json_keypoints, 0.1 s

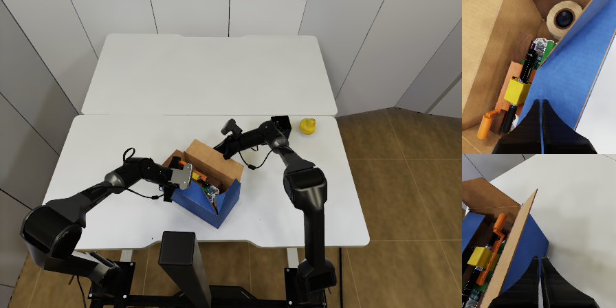R 421 7 137, -2 84 -54, 90 -22 -38, 0. L 281 97 145, 25 -44 -86, -94 12 -33, 0. Camera -144 -48 997, 54 0 -84, 4 -100 3
{"right": {"points": [423.4, -93.4, 202.1, 411.6, 9.6, 141.0, 429.6, 5.2, 133.3]}, "left": {"points": [250.9, 150.2, 248.1, 271.4, 98.5, 141.3, 290.1, 96.1, 147.9]}}

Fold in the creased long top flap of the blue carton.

{"right": {"points": [424.9, -93.9, 203.0, 413.4, 9.8, 142.9, 431.4, 5.4, 135.3]}, "left": {"points": [260.3, 160.0, 264.8, 280.7, 108.6, 157.8, 299.6, 106.5, 164.3]}}
